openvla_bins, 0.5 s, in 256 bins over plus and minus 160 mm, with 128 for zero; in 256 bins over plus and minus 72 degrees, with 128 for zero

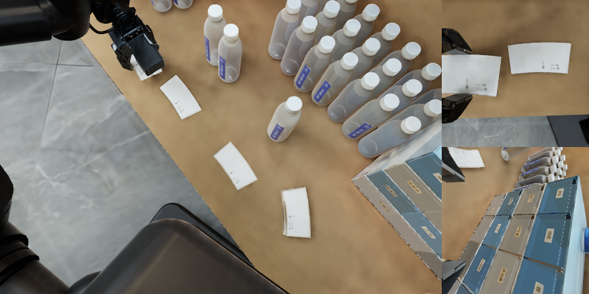R 356 269 553, 29 -60 74, 94 33 -10, 107. L -204 -227 823, 0 24 97, -83 54 -14, 61. Camera 806, 0 -24 -97

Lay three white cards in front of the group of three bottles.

128 128 128 128 128 128 255 73 69 161 128 128 128 136
